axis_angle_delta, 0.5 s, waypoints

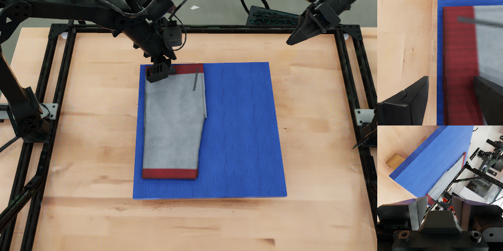R 173 -207 201, -50 71 -50, -63 10 77, 39. L 173 89 101, 0 -47 -88, -100 -4 2, 39. Camera -309 22 801, 39 2 -92, 2 -100 -2

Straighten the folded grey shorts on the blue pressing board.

right position: 0.1 0.0 -0.1; rotation: 0.53 0.04 0.85 0.5; gripper: 4.0
left position: 0.0 0.0 0.2; rotation: 0.92 0.23 0.33 0.5; gripper: 0.0
